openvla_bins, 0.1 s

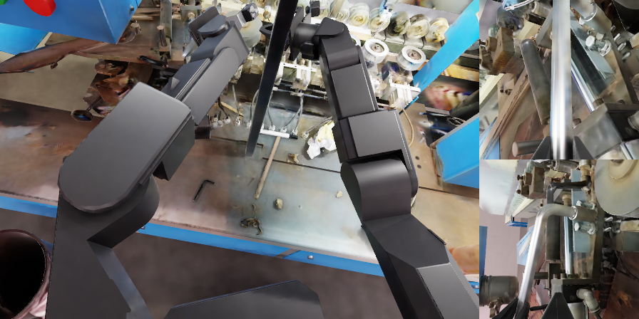R 61 -320 630, -83 -37 41, 25 41 88, 0. L -85 -294 598, -38 -50 77, 47 62 63, 14. Camera 766, 9 -44 -89

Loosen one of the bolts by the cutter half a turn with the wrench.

128 128 128 128 128 128 0 128 128 128 128 128 128 0
